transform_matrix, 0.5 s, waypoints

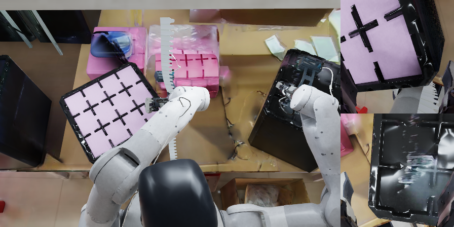R 461 -448 404, 62 -21 -76, -41 -91 -8, 108. L 435 52 334, 33 45 -83, 21 -89 -40, 108. Camera -5 -4 1216, 42 1 -91, 0 -100 -1
right matrix: 0.670 -0.409 0.620 0.461 -0.362 -0.909 -0.208 -0.448 0.648 -0.085 -0.756 0.404; gripper: 0.108
left matrix: 0.920 0.213 0.327 0.435 0.047 -0.892 0.449 0.052 0.388 -0.398 -0.831 0.334; gripper: 0.108

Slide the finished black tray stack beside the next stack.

right matrix: 0.650 -0.420 0.633 0.422 -0.432 -0.890 -0.146 -0.506 0.625 -0.179 -0.760 0.400; gripper: 0.107
left matrix: 0.920 0.217 0.327 0.436 0.048 -0.890 0.454 0.055 0.390 -0.402 -0.829 0.318; gripper: 0.107
